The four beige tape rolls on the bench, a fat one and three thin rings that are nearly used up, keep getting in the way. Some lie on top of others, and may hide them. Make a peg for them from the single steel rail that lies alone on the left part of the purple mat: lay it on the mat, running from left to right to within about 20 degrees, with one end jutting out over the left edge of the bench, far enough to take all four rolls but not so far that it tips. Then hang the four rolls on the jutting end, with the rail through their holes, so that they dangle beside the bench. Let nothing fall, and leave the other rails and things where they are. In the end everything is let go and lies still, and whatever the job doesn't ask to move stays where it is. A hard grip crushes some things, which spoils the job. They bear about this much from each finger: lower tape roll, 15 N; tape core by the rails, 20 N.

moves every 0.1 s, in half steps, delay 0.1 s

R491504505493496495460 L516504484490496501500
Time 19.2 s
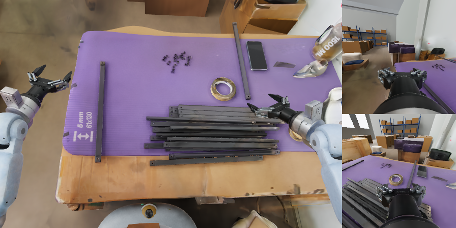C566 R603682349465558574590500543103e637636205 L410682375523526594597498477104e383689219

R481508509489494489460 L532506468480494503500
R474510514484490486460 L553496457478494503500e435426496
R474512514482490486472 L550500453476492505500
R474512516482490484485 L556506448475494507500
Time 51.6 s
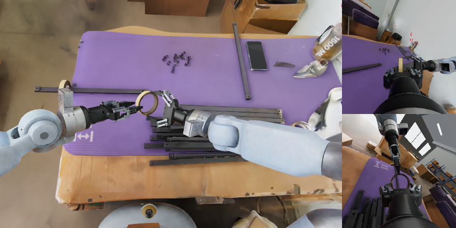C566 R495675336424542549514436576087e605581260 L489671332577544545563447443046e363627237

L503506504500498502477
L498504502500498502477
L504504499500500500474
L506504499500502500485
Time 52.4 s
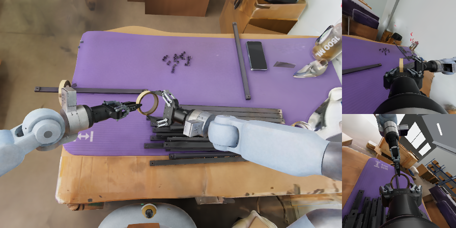C566 R495675336424542549514436576087e605581260 L489672333577544546564448443017e364627239

R502500498500500500517 L500502498500500502507
R502498498500500500517
R518488485500500500513
R537478475
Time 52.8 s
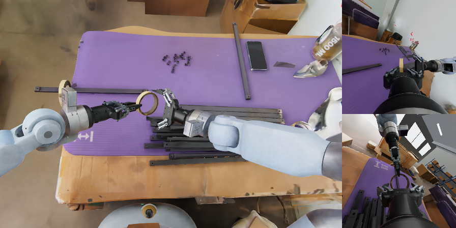C566 R496674335424543549513436576102e607581257 L489672333577544546564448443017e363627237

R553478473498502498500 L477494495
R559482476496504497500 L454490490
R567490485492508497500 L437490496501494504500
R569500491491508495500e540510434 L435494498501492506500
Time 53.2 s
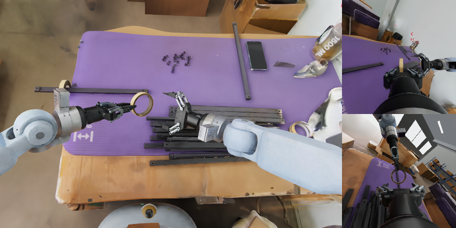C566 R508671330426546549514439578102e615581244 L481672331576546547565449444017e362627231

R572504495491510495500e536514439 L434496503503490508500
R572504497489510495500 L432500507501488510500
R572504497489510495500 L433504509502486512500
R573502503491510495500 L433502511504486512500
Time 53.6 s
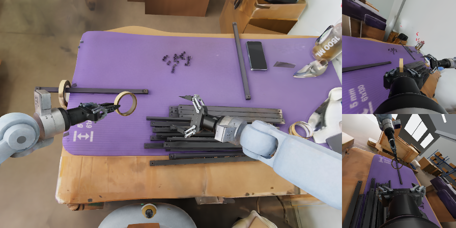C566 R523673329431553550517445582102e620582233 L467673332568551553574454450017e359628222

R573504503489510495500 L432504507501488510500
R575504502489510495500 L432504507501488510500
R575504502491510495500e512504456 L429504511504486512500
R575504500491510493500e509504460 L431502511504486512500
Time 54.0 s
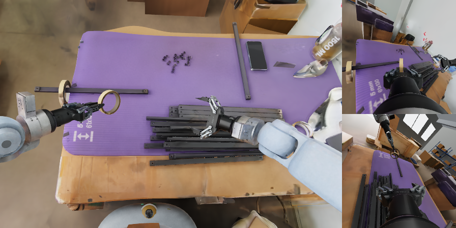C566 R537674328436559549520451585102e622581224 L453674334558555560581461457017e358628214

R575504500489510493500 L433502509502488512500
R575504502489512495500 L433504509502488512500
R577506502491512495500 L429504511504486512500
R574506498489510493500 L427504510502486512500
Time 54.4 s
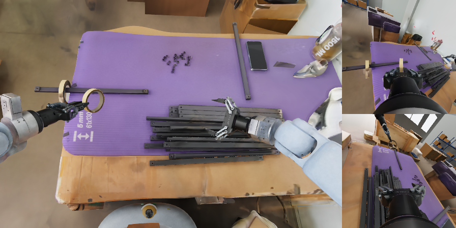C566 R552676327442566548524457587102e622580218 L439676335548559565588469464017e358629207

R574504498489510493500 L427504510501486510500
R577502502491510493500 L427502512503486510500
R577506500489512493500 L427504512502486512500
R575506500489512493500 L427504512502486512500
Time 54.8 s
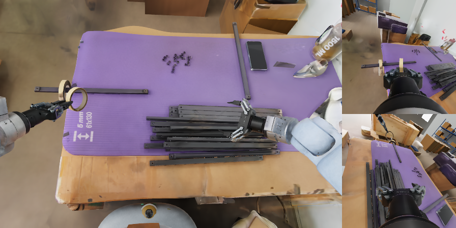C566 R567678326448572546528463589102e620577215 L424678336536563569593477472017e358630202

R575506500489510495500e499496492 L427502512504486512500
R577504500489510495500e499500494 L427506510502486512500
R577504502489512493500 L428506507502486512500
R577504500489512493500 L427504510502486512500
